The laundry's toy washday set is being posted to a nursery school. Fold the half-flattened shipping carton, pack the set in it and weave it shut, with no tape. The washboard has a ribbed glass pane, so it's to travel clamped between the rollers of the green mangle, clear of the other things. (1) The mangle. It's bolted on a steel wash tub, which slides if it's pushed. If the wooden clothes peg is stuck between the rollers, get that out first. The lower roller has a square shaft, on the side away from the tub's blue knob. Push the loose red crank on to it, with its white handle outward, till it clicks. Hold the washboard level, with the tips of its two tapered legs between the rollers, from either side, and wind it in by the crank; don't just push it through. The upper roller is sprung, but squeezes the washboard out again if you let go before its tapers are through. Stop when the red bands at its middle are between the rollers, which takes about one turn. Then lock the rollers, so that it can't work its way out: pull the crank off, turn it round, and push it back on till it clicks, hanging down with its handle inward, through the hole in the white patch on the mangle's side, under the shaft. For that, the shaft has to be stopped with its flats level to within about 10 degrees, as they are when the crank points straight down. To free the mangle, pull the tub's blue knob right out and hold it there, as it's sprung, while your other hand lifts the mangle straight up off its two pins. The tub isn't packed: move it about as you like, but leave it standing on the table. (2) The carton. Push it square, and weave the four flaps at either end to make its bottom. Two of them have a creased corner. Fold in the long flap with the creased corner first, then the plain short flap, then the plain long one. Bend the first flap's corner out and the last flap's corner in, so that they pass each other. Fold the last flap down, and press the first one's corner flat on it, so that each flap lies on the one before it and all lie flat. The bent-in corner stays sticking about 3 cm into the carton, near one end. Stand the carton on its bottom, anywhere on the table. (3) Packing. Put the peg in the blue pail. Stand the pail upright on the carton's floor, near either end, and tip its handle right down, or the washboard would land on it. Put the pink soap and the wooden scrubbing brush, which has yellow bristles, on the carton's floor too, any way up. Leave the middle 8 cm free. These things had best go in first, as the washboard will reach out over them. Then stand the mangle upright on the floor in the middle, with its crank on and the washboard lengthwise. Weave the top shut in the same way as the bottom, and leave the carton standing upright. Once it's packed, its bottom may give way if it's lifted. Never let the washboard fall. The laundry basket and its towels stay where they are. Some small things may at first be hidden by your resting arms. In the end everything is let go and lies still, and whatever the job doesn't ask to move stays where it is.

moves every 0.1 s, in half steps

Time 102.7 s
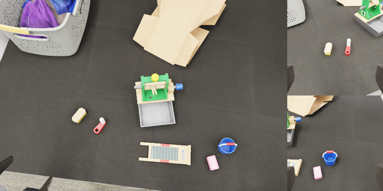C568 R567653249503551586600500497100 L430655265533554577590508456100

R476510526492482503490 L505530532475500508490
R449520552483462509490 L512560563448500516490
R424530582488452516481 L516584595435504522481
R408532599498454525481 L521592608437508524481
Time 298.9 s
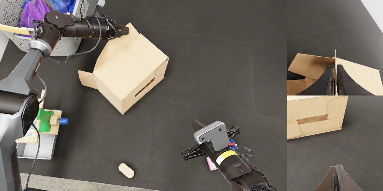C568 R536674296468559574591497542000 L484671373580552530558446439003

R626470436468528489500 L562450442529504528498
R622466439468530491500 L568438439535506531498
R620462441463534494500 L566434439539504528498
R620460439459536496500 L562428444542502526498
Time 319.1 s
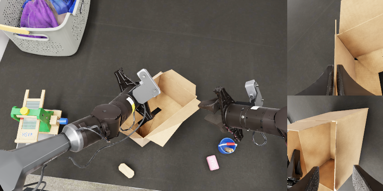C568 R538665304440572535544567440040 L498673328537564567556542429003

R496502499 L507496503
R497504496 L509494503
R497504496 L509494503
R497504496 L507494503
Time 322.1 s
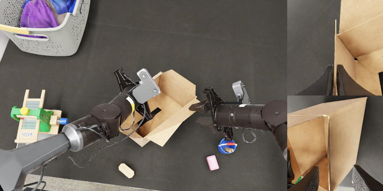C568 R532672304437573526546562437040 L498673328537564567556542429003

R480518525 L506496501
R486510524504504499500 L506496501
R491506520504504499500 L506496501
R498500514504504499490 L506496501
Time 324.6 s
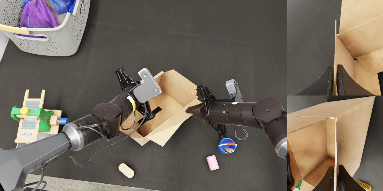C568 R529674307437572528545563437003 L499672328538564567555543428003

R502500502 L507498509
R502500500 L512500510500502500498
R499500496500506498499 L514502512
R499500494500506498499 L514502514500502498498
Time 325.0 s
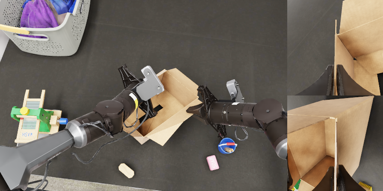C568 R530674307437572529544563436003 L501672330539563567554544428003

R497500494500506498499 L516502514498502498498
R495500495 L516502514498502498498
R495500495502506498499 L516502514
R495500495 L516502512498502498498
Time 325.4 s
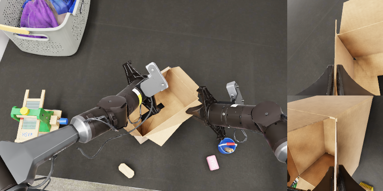C568 R529674306438573530542563435003 L504672332540563566552544427003

R495500495 L514504512
R495500497500504500499 L512504510497502496498
R495500497 L509504509
R495500497 L509504507
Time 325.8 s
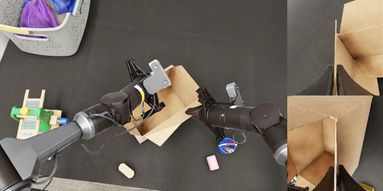C568 R529675306439573531542563435003 L506672334541563565551543426003

R495502495507504503499 L505504505491500495498
R497502494511504506499 L501504506487500492498
R497504494516502510499 L497504505482500489498
R499504494516500512499 L495506505479500485498
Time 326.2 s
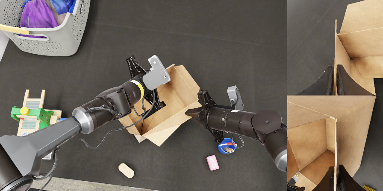C568 R529675305437568537538569438003 L506672335545566561552537423002

R499504494516500512499 L493506507473500482498
R499504496516500512499 L493504507468500479498
R499504496516500512499 L493502507466502475498
R501506494516500512499 L493502507464502475498
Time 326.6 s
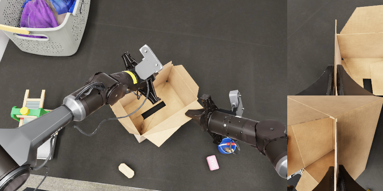C568 R529676305433560543534577445003 L505672336553570549555515418003

R501506494516500512499 L495502507464502475498
R501506494516500512499 L495502507464504475498
R501504494509500509499 L493502507466504475498
R499502496505500505499 L493504509466502475498
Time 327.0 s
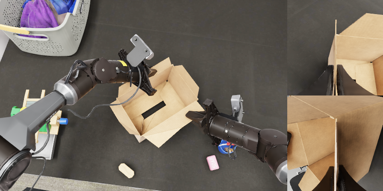C568 R529676305431554548530582451003 L504671337564570533555489417003

L491504509466502477498
L491504509466502477498
R499502496 L489504510466502475498
R499502496 L489504510466502475498
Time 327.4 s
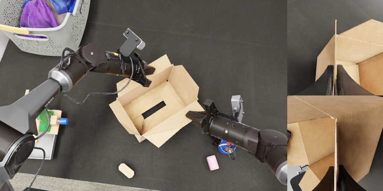C568 R529676305431553549530583452003 L503672339573565519551465422003

L490506512466502475498
L488506512466504475498
R499502496 L488506512468502475498
R497502496 L486506512468502477498
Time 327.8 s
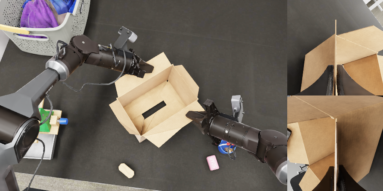C568 R529676305431553549530583452003 L503673340582556505544442431003

R499502496 L486506512468502477498
R499502496 L486506514468502477498
R497502496 L486504512479500483498
R497502496 L487502510493500491498
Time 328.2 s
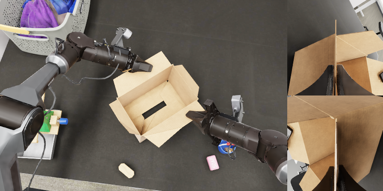C568 R529676305431553549529583452003 L502674341588547496536427442003

R497502496 L487500508
R497502496 L489500508
R499502496 L489500508
R499502496 L489500508
R497502496 L489500508
R497502496 L489500508
R499502496 L489500508
R499502496 L489500508
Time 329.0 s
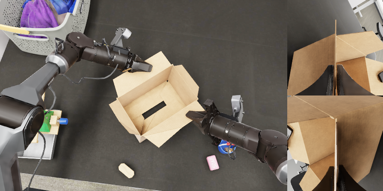C568 R529676305430553549529583452003 L502674341589546495536426443003

R499502496 L491500507
R499502496 L491500507
R499502496 L493500507
R499502496 L493500507
R499502496 L495506507
R499502496 L499510504
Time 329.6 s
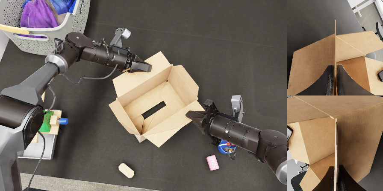C568 R529676305430552549529583453003 L502674341589546495535426443003

R499502496498498500526 L499510504504498501525
R499502496496500501526 L499508504504498501525
R500502498498498500519 L502508500500498502520
R500498502502498500504 L514506486494502501505
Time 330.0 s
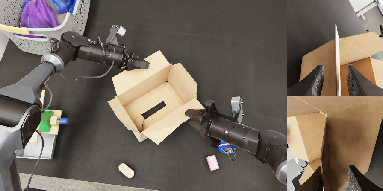C568 R529677304430553548528582449029 L498674345589546500537429440028

R498496502 L517506481492502501500
R498494502 L519506479492504501500
R499494504506498497500 L519506479492504501500
R499492504506498497500 L519506479492504499500
R499492504506498497500 L519506479492504499500
R499492504506498497500 L519506477492504501500
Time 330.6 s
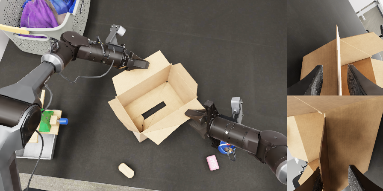C568 R529677304430553547527582449030 L498674345589546500537430439029

R514476486 L502488488493496495500
R529458467 L482470501497490490500
R543446453 L463452510502484486500
R548446446 L452440515503480481500
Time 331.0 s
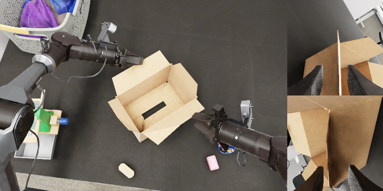C568 R534672299430553548528582450030 L493669347591541508537429440029

R544470459513484482507 L429458483496480501523
R538494472527470464507 L409478447487482522523
R536508484539454450500 L393494421484482541512
R537508492548446444500 L387506410484482551500
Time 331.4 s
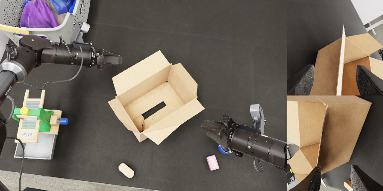C568 R540671293432558544544581462036 L477664344586548517549432445051

R538508496548438444500 L383512409486478555500
R536510497546436444500 L379514411490476556500
R538512496544434445500 L376514414492472556500
R538514496542432447500 L374512414496470555500
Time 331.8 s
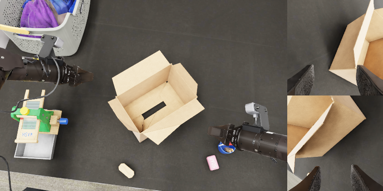C568 R546673292436568536573568502036 L455663330565572526573450454051

R538514496541430449500 L374512416500466555500
R538514496537428450500 L372512418504464552500
R538514496535426452500 L369510421506460552500
R538514496534424454500 L367508421508458551500
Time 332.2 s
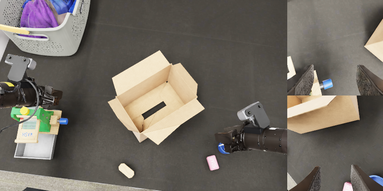C568 R552677290444579525577539550036 L430663315531587540593481470052

R536514497532420457500 L367506423508452541500
R536514497530418457500 L365506426511448533500
R536512497528418459500 L414506450507462517500
R536512497525416462500 L462506475503480508500
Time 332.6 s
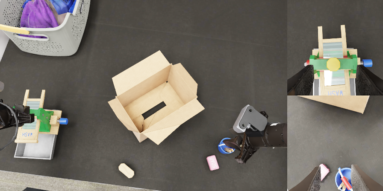C568 R558680289452586516557517580036 L411663304505587548600499491052

R534512497523414464500 L493504495500492502500
R534512497519414465500 L502504500
R540516496514426472500 L504504499
R546518495509440476500 L504504499
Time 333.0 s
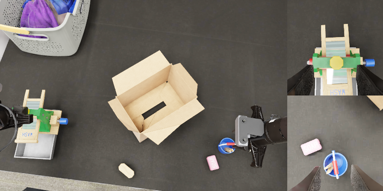C568 R564683287465594503513502599036 L410663304504587548600500493052

R532512499504464485500 L504504499
R521504503503482491500 L504504499
R511498506503494495500 L506504499
R507494509 L506504499
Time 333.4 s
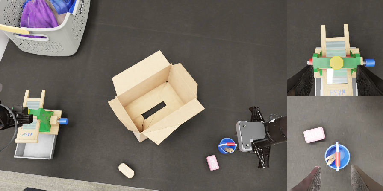C568 R566685286468595499502501600036 L410663304504587549600500493052

R505494509 L506504499
R505494509 L504504499
R505494509 L504504499
R505494509 L504504499
R505494509 L506504499
R503496508 L506504499
R503498504 L506504499
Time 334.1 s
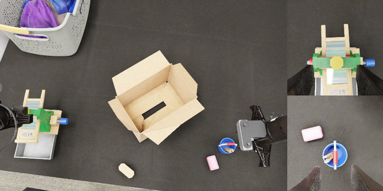C568 R567684287469595500501500600036 L410663304504587549600500493052

L504504499
L504504499
L506504499
L506504499
L506504499
L504504499
L504504499
L506504499
L506504499
L506504499
L504504499
L506504499
L506504499
L506504499
R496522501500498500500 L504504499
R492542499 L504504499
R488554500500496500500 L504504499
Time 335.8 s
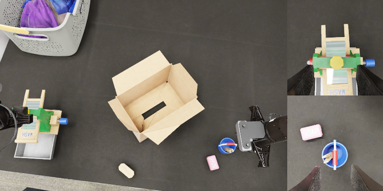C568 R567688287470595500500500600036 L410663304503587549600500493052

R488540498 L506504499
R486532498 L506504499
R486528498 L504504499
R484530498 L506504499
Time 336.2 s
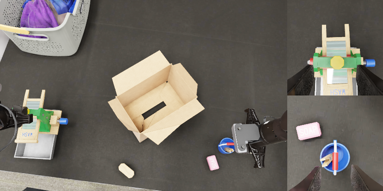C568 R567693287471596500499500600036 L410663304503587549600500494052

R484528498 L506504501
R486524498501498504500 L506504499
R486522498 L506504499
R486520498 L504504499
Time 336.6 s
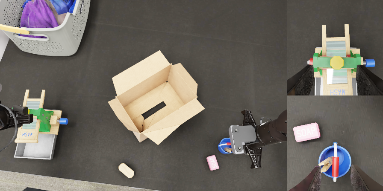C568 R566696287470595500498499600036 L410663304503587549600500494052

R485520496 L504504499
R485516496 L504504499
R487510496 L504504499
R490506498 L504504499
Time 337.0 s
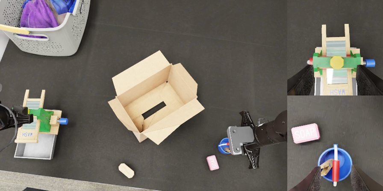C568 R565698287470595500498499600036 L410663304503587548600500494052

R490506498498502502490 L504504501
R490506498498502502490 L504502499
R490506498498502502486
R490504498498502502490
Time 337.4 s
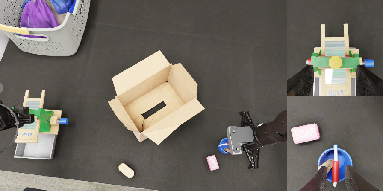C568 R565698287470595500497499600020 L410664304503587549600499495052

R490504498
R491504497
R493504497
R493502497
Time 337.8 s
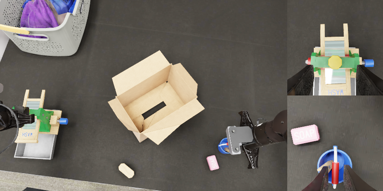C568 R565698288470595500497499600018 L411664304503587548600499495052

R493502497498502502492
R493502497498502502492
R493502497498502502489
R495502497498502502492
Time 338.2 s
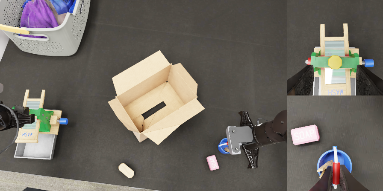C568 R565698288470595500497499600007 L411664304503587548600499495052

R495502497498500500494
R495502497498500500495
R495502495498500500495
R495502497
R495502497
R497502496
R497502496
R497502496
R497502496
R497502496
R497502496
R497502496
R497502496
R499502496
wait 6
R500476498
R500452498
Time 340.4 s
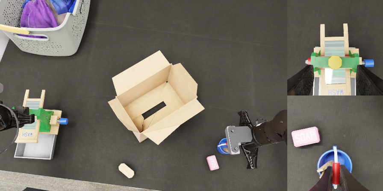C568 R564697287469595499498501600007 L411664304503587548600499495052

R498428498504500499494
R499410506510498498494
R492388513522516501494
R487372518531534501494
